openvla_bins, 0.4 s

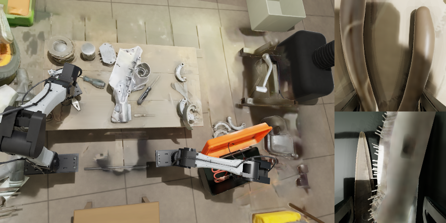R 429 374 1342, 11 25 96, 34 90 -27, 71. L -459 -90 973, -36 -3 93, 83 -46 31, 56. Camera 1278, 24 -20 -95

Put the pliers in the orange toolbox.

148 107 43 127 125 127 187 128 128 127 129 128 128 37
